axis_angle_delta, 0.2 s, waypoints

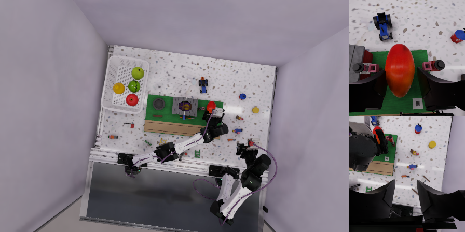R 211 -336 237, 75 11 -65, 15 -99 0, 52. L 388 -166 59, 90 1 -45, 0 -100 -1, 67. Camera 274 52 1429, 4 1 -100, 13 -99 -1

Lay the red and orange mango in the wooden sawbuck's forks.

right position: 0.0 0.0 0.0; rotation: 0.03 -0.09 1.00 0.1; gripper: 5.2
left position: -0.6 0.8 1.7; rotation: 0.40 -0.58 0.70 3.3; gripper: 6.7
